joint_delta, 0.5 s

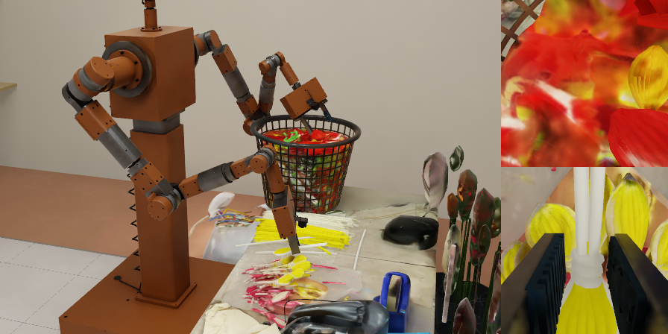R joints 130 -95 -87 -77 -2 101 -16, 554 -237 143, 27 7 -96, 26 -96 1, 20. L joints -111 -70 118 -142 -13 119 0, 469 388 327, 57 -2 -82, -52 -78 -35, 88. Camera 939 -1680 927, -32 88 -34, 94 34 0

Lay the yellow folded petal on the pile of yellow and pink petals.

R464504496572505396501480
